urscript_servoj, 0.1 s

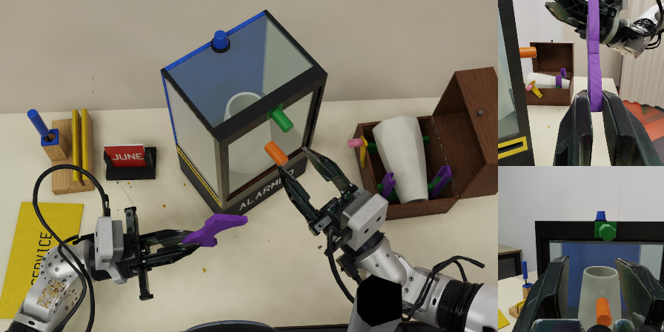R joints -50 -81 72 -31 55 -46 -26, 298 -82 249, 75 59 30, 62 -79 2, 35. L joints -19 54 -20 -9 -60 -7 -57, 235 53 163, 12 -98 19, -99 -12 1, 8. Camera -9 2 875, 44 -4 -90, -5 -100 1
servoj([-0.8743, -1.4208, 1.2575, -0.5410, 0.9681, -0.8097, -0.4496]) # right
rq_move(146) # right
servoj([-0.3271, 0.9460, -0.3418, -0.1616, -1.0496, -0.1143, -0.9868]) # left
rq_move(231) # left

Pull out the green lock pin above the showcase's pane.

servoj([-0.9066, -1.4163, 1.2442, -0.5562, 1.0099, -0.7636, -0.4843]) # right
rq_move(142) # right
rq_move(255) # left
